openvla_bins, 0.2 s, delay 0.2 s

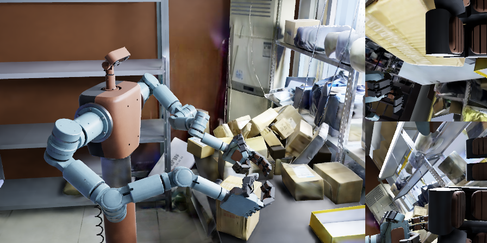R 270 205 1291, 34 -73 60, -64 -64 -42, 42, tips -73 -72 109, -79 -123 116, -57 -136 114, -14 -82 62, 5 -91 50. L 289 180 1570, -3 43 -90, 69 66 29, 120, tips -81 56 118, -106 188 105, -82 202 100, -12 82 60, 8 91 50. Base. Head 0 50. Camera 966, 0 -94 -34

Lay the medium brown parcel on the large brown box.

128 128 128 128 128 128 79 128 128 128 128 128 128 128 128 128 128 128 128 128 128 128 128 128 128 128 128 128 213 128 128 128 128 128 128 128 128 128 128 128 128 128 128 128 131 127 132 128 128
